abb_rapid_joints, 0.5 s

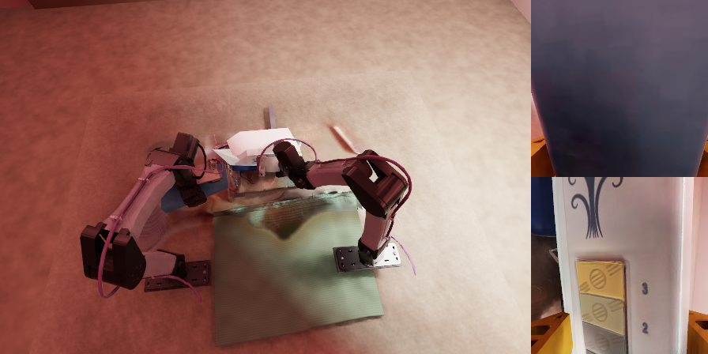R joints 40 106 51 15 18 -64, 386 -57 55, 76 22 -61, 63 -2 78, 64. L joints -19 77 62 -63 -3 52, 249 232 131, 20 -2 -98, -93 -32 -19, 81. Camera -161 27 948, 46 -3 -89, -9 -100 -2
T_ROB_R: MoveAbsJ [40.0,106.0,50.9,15.0,18.4,-64.1], vmax, fine, tool0;
T_ROB_R: g_MoveTo 63.5;
T_ROB_L: MoveAbsJ [-19.3,77.0,61.6,-62.9,-3.0,52.3], vmax, fine, tool0;
T_ROB_L: g_MoveTo 80.9;

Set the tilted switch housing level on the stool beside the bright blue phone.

T_ROB_R: MoveAbsJ [38.4,105.6,62.2,-6.7,11.6,-61.7], vmax, fine, tool0;
T_ROB_R: g_MoveTo 41.7;
T_ROB_L: g_MoveTo 59.9;
